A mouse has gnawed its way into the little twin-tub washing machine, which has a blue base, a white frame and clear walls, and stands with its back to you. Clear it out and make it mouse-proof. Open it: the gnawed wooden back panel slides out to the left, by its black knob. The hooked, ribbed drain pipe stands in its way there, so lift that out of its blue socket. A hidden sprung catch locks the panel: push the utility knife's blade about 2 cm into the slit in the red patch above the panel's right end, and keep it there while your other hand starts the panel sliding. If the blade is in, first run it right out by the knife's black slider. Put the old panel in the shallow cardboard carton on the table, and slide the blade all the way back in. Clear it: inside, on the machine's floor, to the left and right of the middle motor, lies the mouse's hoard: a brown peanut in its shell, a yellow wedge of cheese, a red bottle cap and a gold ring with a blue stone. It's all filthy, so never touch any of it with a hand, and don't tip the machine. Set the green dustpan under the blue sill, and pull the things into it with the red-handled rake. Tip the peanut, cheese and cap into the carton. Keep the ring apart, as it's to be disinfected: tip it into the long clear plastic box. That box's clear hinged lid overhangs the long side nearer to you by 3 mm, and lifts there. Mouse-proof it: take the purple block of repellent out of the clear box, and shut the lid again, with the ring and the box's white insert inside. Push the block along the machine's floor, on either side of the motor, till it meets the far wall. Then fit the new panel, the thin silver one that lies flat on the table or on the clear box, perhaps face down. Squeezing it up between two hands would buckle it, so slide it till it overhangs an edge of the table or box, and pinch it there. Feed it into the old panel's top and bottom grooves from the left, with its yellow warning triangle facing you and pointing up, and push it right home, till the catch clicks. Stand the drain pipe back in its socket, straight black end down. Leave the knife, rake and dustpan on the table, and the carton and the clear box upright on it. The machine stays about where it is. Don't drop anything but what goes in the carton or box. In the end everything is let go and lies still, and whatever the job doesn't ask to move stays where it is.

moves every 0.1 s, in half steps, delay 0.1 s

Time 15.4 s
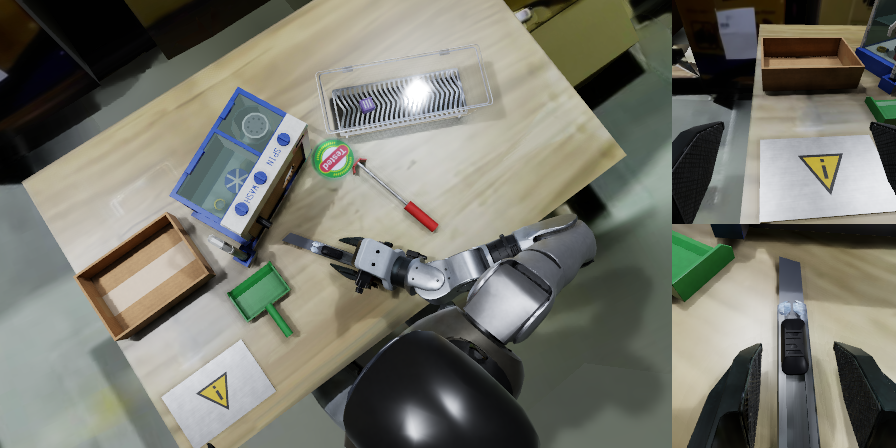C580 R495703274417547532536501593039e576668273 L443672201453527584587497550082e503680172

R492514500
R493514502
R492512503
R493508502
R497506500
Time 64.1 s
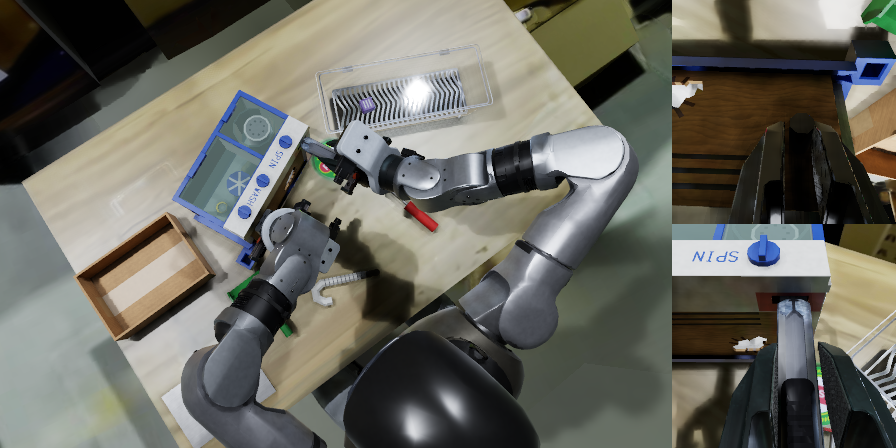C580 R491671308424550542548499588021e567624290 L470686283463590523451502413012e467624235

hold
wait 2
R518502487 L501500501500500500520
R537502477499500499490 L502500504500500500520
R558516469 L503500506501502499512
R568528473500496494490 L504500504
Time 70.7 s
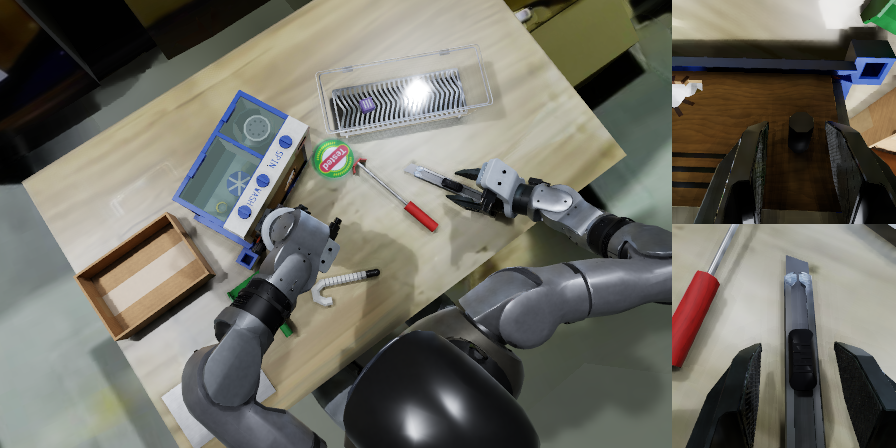C580 R547701302425556535542501591039e591639263 L470686283463590522451502413031e467624235

R496482507492500473500
R503494503486504471500
R503496506491504481500
R498494509495504493500
R498494511
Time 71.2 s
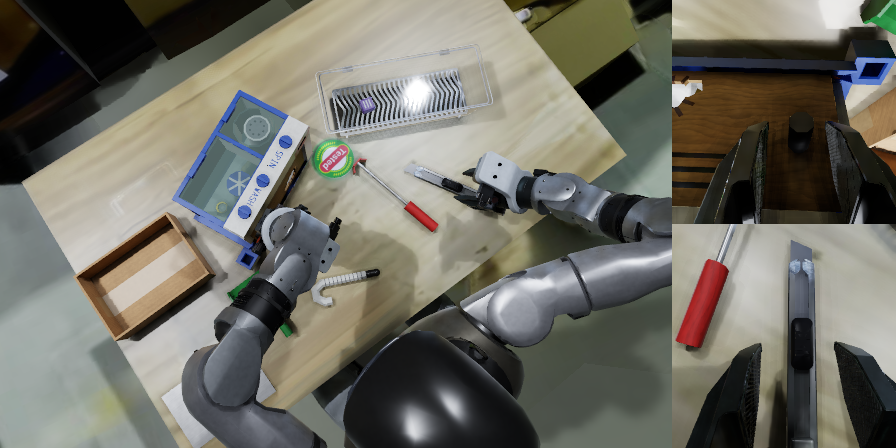C580 R548697301436571528540499592039e588625268 L470686283463590522451502413031e467624235

R503498506
R504498504
R504498504
R504500504
R504500504
R504500504
R506500503
R506500503
R506500503
R506500503
R506500503
R504500504
R503500503
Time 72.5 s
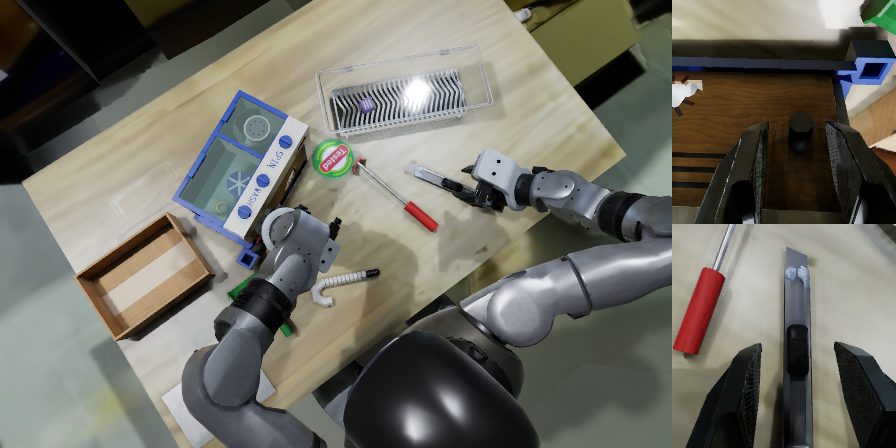C580 R548697302436571529541499591039e588625268 L470686283463590522451502413031e467624235

hold
hold
R501500501501500499460
R503500503501500499460
R501500501500500500475
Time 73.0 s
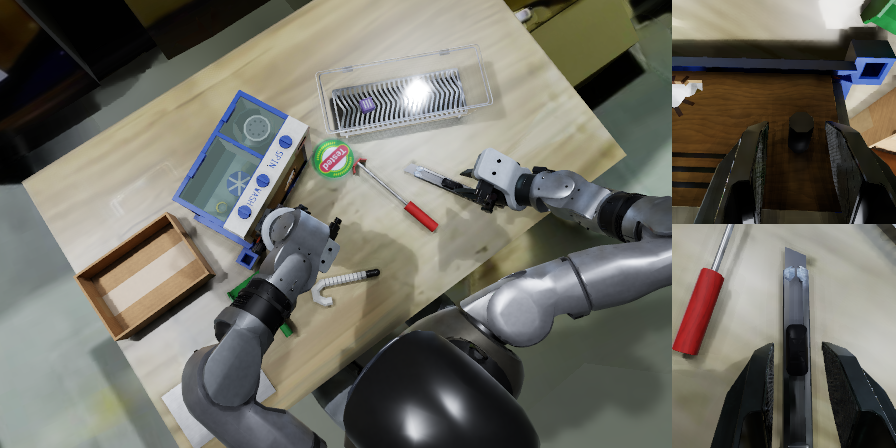C580 R548697302436571529541500591015e588625268 L470686283463590522451502413031e467624235

R501500501500500500495
R494522503
R486544503500504500500
R496546502
R505536494
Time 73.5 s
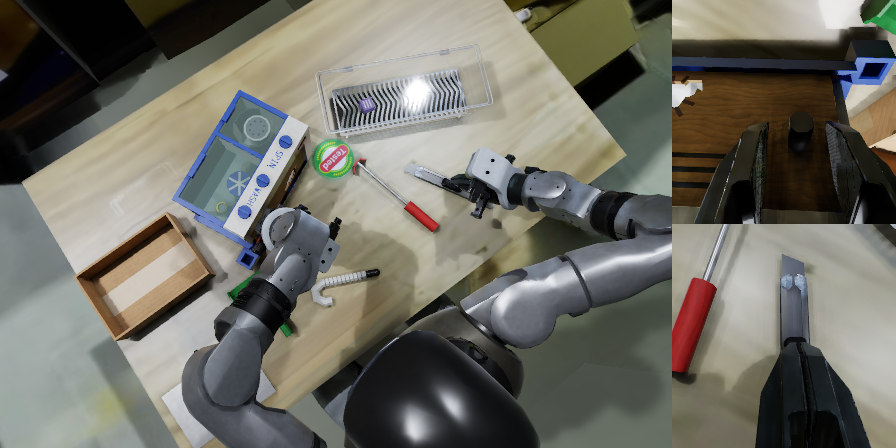C580 R545700304435569531543500590000e588629270 L470686283463590522451502413031e467624235

R511526491498498493500
R505520494
R494518500
R486516503497498494500
R480514506495498493500
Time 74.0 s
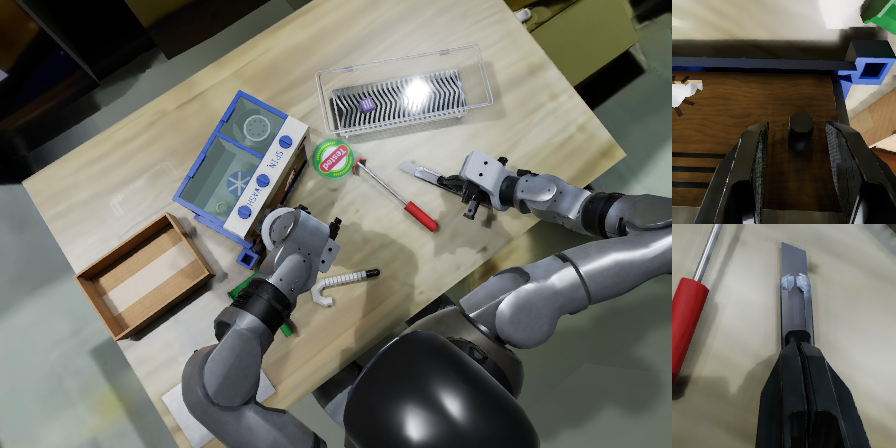C580 R543703305433567532543499590000e588633271 L470686283463590522451502413031e467624235

R479514508495502490500
R478514509495502490500
R478514509495502493500
R492514503495500493500
R503514494494500492500
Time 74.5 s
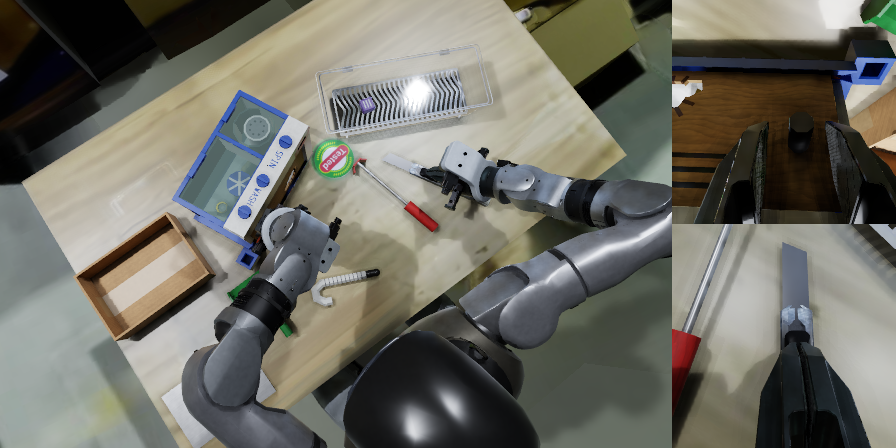C580 R536703309433567533543498590000e586633275 L470686283463590522451502413031e467624235

R532488483494502492500
R555462472494502492500
R539464481
R494468503506496505500
R476482508507494507500
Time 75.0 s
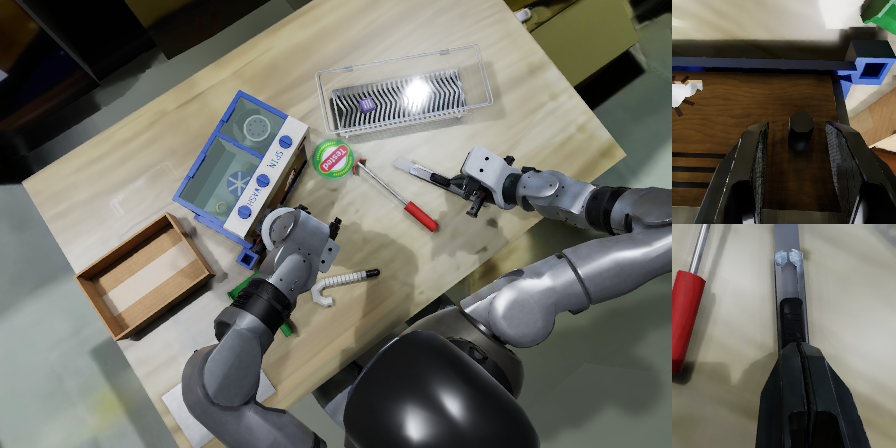C580 R545700304440574531546500589000e587627272 L470686283463590522451502413031e467624235

R487492502503496503500
R493494502
R494496500
R496498502
R494498500
